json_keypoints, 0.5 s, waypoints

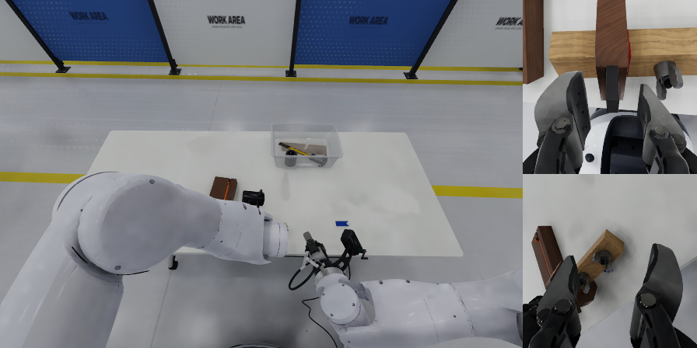R 390 -130 114, 81 13 -57, -44 -50 -74, 53. L 433 56 89, 42 16 -89, 4 -99 -16, 39. Camera 174 14 808, 56 2 -83, 3 -100 -1
{"right": {"points": [292.7, -145.1, 182.7, 406.5, -111.7, 141.8, 374.0, -148.4, 87.1]}, "left": {"points": [383.0, 37.3, 196.0, 434.2, 26.9, 84.1, 432.2, 85.0, 93.2]}}

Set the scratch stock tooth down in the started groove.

{"right": {"points": [292.7, -145.1, 182.5, 406.6, -111.6, 141.7, 373.9, -148.4, 86.9]}, "left": {"points": [393.2, 41.2, 174.8, 444.3, 31.5, 62.9, 442.3, 88.5, 71.8]}}
